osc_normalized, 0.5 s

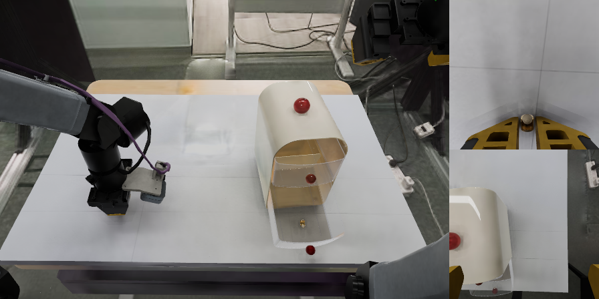R 280 -307 326, 49 2 -87, 3 -100 -1, 93. L 230 152 12, -2 2 -100, -100 -7 1, 8. Camera -122 -63 566, 68 1 -74, 1 -100 0

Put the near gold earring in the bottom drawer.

[0.000, 0.000, 0.000, 0.000, 0.000, 0.000, -1.00, -0.042, -0.145, 0.289, -0.027, -0.057, -0.171, 0.92]
